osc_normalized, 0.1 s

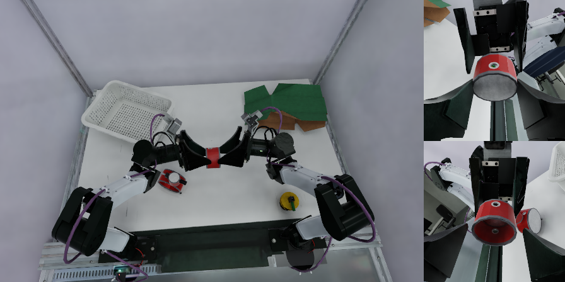R 253 -37 245, 11 99 13, 72 1 -69, 91. L 251 7 245, 11 -98 13, -75 0 66, 68. Camera -85 13 959, 48 -3 -88, -6 -100 0

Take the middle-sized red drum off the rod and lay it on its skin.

[0.000, 0.000, 0.000, 0.000, 0.000, 0.000, -0.10, 0.000, 0.000, 0.000, 0.000, 0.000, 0.000, 0.43]
